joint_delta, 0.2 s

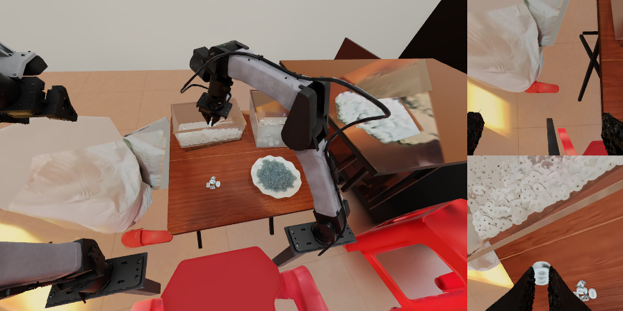R joints 36 130 132 -78 0 63, 394 -14 160, 19 15 -97, -42 -88 -22, 13. L joints 11 77 98 -85 7 11, 273 348 306, 44 -2 -90, -3 -100 1, 94. Camera -104 28 577, 62 -17 -77, -19 -98 7

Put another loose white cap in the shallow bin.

R467539520591504328497
